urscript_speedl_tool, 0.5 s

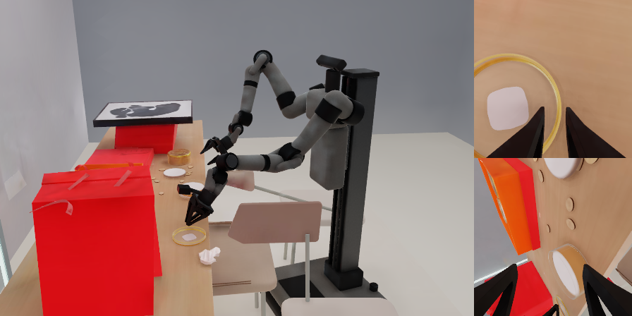R -138 702 1928, -79 47 -39, 50 87 5, 58. L -171 769 1452, -59 78 -19, -30 1 95, 19. Camera 804, 0 34 94, 100 0 0

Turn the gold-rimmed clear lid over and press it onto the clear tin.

speedl(in_tool([0.000, 0.000, 0.000, 0.00, 0.00, 0.00]), a=5) # right
rq_move(85) # right
speedl(in_tool([-0.012, 0.000, 0.029, 0.00, -0.01, 0.01]), a=5) # left
rq_move(207) # left
